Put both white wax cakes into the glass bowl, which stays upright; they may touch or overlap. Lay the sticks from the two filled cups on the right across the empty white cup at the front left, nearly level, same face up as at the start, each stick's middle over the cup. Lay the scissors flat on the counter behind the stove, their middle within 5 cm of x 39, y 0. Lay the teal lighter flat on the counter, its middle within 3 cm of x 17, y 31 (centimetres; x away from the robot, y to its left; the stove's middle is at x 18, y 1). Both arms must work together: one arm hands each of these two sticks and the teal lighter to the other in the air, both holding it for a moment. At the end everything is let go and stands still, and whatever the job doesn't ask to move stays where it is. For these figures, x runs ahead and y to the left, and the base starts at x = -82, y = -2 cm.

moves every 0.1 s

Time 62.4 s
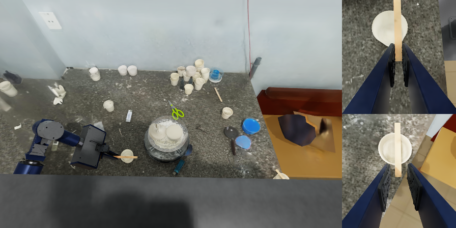C557 R631683278477587544588499548023e615611181 L442684309550586498498499400008e398632241 E500557

R500511500 L500508500
R500506500 L500505500
R500502500
hold
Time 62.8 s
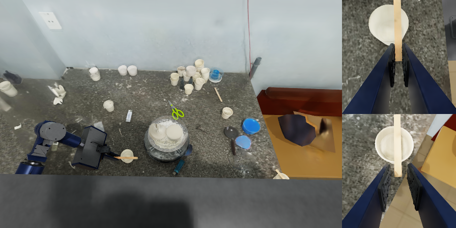C557 R631685278477587544588499548023e615612182 L442686309550586498498499400008e398632241 E500557

hold
hold
R500500500500501500476 L500499500500500500514
R500500500500501501476 L500499500500500500513
R500500500500500500493 L500500500500500500506
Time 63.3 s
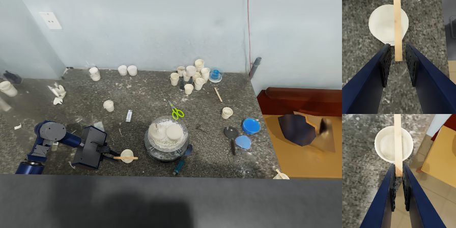C557 R631685278477586545588500547008e614612182 L442686309550586498498499400021e398632241 E500557

R500500500500500500493
R500500500500500500493
hold
R500493500 L500496500
R500486500 L499493500
R496472504 L498485500
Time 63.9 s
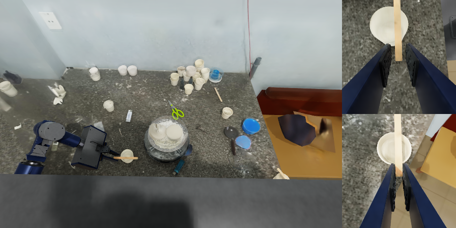C557 R631681279477586545589499546008e616612182 L442685309550586499498500400020e398632241 E500557

R493460507500499500492 L497478500
R478464522500492500492 L497473501
R465471535500487500492 L498470501
R460476540500486500492 L502469502
